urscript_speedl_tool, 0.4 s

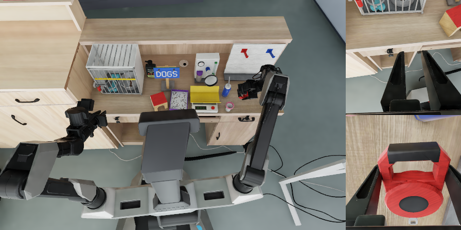R 385 916 612, -37 89 26, -8 -31 95, 66. L -322 733 395, 10 55 83, 99 -4 -9, 19. Camera 997, -1 89 46, 100 2 0

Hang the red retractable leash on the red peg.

speedl(in_tool([0.010, 0.052, -0.032, -0.48, 0.26, 0.45]), a=5) # right
rq_move(195) # right
speedl(in_tool([0.000, 0.000, 0.000, 0.00, 0.00, 0.00]), a=5) # left
rq_move(207) # left
